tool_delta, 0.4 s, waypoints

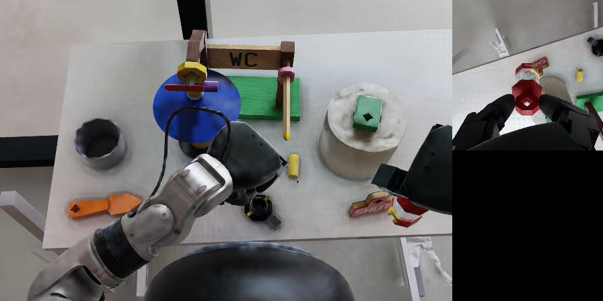R 212 566 232, 7 97 25, -96 0 29, 28, tips -14 68 131, -15 104 129, -50 44 61. L 12 658 274, 9 98 -18, 83 3 56, 14, tips 25 76 119, 29 96 125, 53 42 46. Camera 766, -3 89 46, 100 3 0

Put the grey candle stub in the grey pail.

R500500500500500500472t500500500i500500500 L564429451489501460486i500500500
